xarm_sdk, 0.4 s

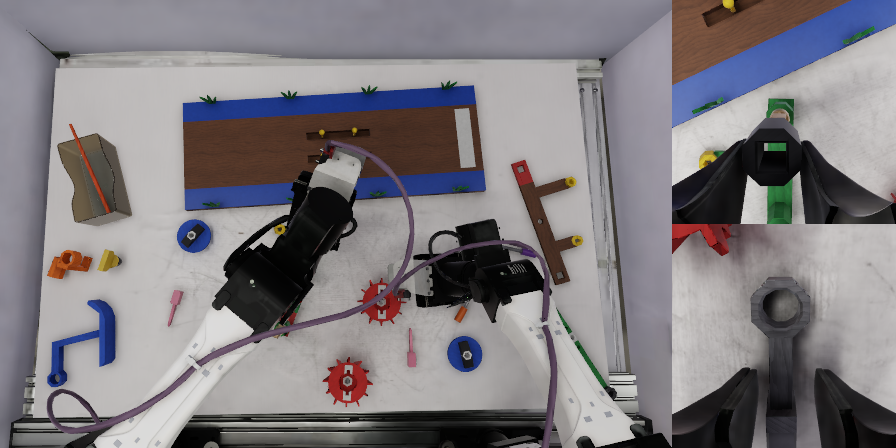R 313 -199 25, 0 43 -90, 100 5 2, 33. L 428 5 176, 66 -24 -71, -35 -94 -1, 26. Camera 310 -6 841, 13 -1 -99, 0 -100 1
right.set_servo_cartesian([313.1, -199.0, 24.8, 178.5, -25.6, 93.8])
right.set_gripper_position(326)
left.set_servo_cartesian([427.7, 4.6, 176.3, -179.4, -45.0, -20.9])
left.set_gripper_position(254)

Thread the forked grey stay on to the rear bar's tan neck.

right.set_servo_cartesian([309.6, -200.1, 19.2, 179.6, -25.2, 92.8])
right.set_gripper_position(340)
left.set_servo_cartesian([427.8, 4.8, 176.3, -179.3, -45.0, -20.9])
left.set_gripper_position(140)
